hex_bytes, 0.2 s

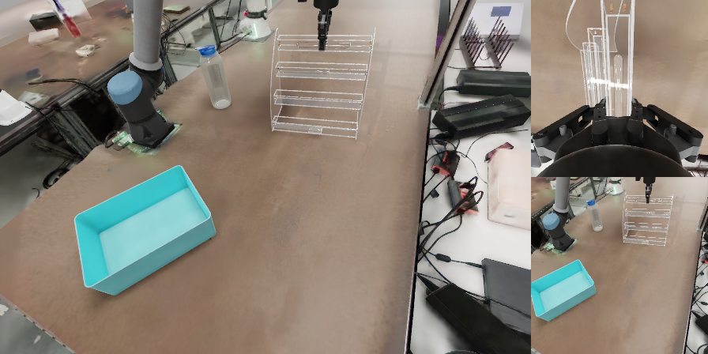R 153 386 910, -1 100 1, 26 0 97, 39. Camera 661, -8 76 65, 99 11 0

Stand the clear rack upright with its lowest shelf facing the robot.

8027FD809800800800FFF
